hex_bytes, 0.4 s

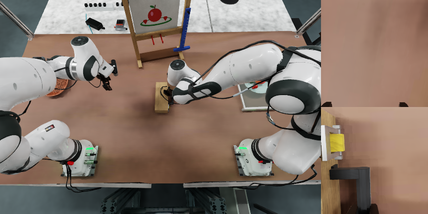R 73 889 419, 1 100 0, 100 -1 -3, 14. L -338 775 455, 0 100 0, 23 0 -97, 71. Camera 928, -1 93 36, 100 1 0

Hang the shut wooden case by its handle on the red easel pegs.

7FE8086C255B86358EFFE800800800800800800365
